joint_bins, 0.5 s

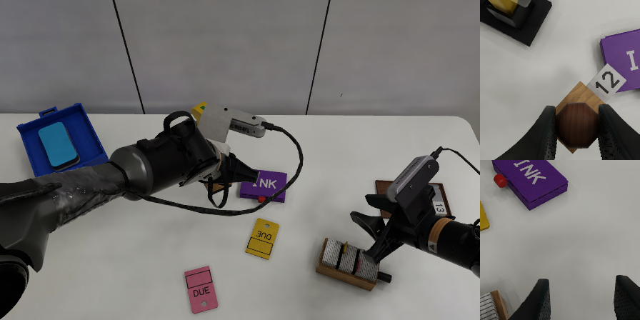R joints -3 95 -22 -55 -42 11, 325 -206 94, 65 51 -56, 68 -73 13, 37. L joints -39 110 -75 28 34 -40, 400 54 125, 51 -11 -86, -31 -95 -7, 24. Camera -2 20 688, 59 -1 -80, -2 -100 0

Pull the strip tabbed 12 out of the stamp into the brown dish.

129 128 128 129 128 128 95 122 154 74 77 146 236 0
